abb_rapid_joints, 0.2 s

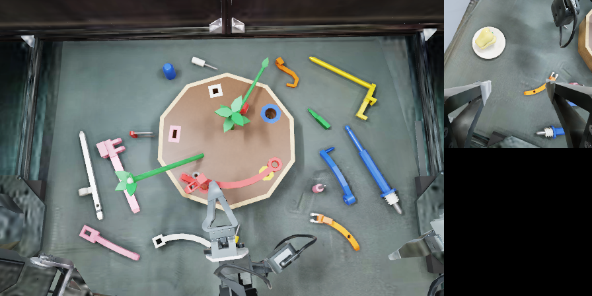R joints 15 -46 46 4 59 -8, -76 -245 217, -19 48 -86, 93 38 0, 62. L joints -18 46 -10 75 109 -39, 59 23 153, 100 10 1, -1 2 100, 22. Camera 2 5 718, 22 1 -98, -1 -100 -1
T_ROB_R: MoveAbsJ [14.7,-46.5,45.8,4.3,58.6,-7.7], vmax, fine, tool0;
T_ROB_R: g_MoveTo 62.4;
T_ROB_L: MoveAbsJ [-18.0,46.1,-10.1,75.4,109.4,-39.1], vmax, fine, tool0;
T_ROB_L: g_MoveTo 21.6;

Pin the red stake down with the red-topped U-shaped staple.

T_ROB_R: g_MoveTo 63.4;
T_ROB_L: MoveAbsJ [-20.8,47.9,-14.1,74.4,111.9,-37.5], vmax, fine, tool0;
T_ROB_L: g_MoveTo 22.4;
